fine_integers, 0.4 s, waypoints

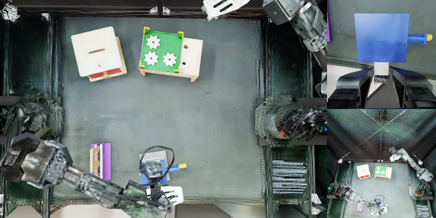R 288 -153 301, 8 15 -98, -54 83 9, 0. L -230 10 134, 0 3 -100, 15 -99 -3, 26. Camera -2 2 884, 6 -2 -100, 0 -100 2
28804,-15289,30117,-8500,28913,1899,0,-23046,952,13416,-31042,-2415,-19,2630

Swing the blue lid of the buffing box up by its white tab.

28857,-15289,30135,-8575,28891,1935,0,-18956,1335,18644,-31337,-2560,2594,2336
